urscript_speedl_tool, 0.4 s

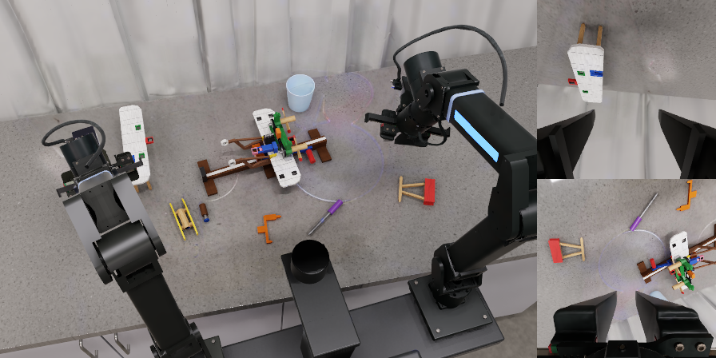R 252 884 637, -20 94 27, -97 -23 8, 24. L -353 953 597, -26 76 60, -92 0 -39, 67. Camera 1146, 0 85 52, 100 0 0

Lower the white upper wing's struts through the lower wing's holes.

speedl(in_tool([0.088, -0.088, -0.018, 0.28, -0.21, -0.60]), a=5) # right
rq_move(186) # right
speedl(in_tool([-0.026, -0.127, 0.192, 0.20, 0.01, 0.24]), a=5) # left
rq_move(52) # left
